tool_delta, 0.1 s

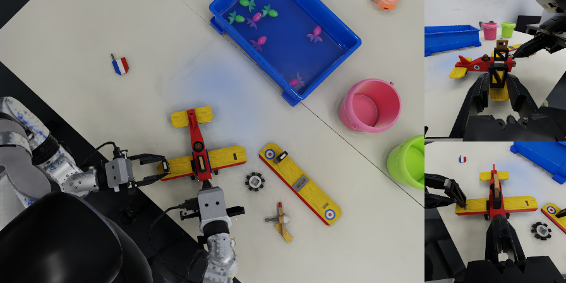R -8 827 13, -18 58 80, 98 2 21, 0. L -103 824 51, 95 21 21, 22 -1 -98, 27. Camera 905, 0 99 13, 100 0 0

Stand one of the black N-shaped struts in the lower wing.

R500500500 L502506499499502498473
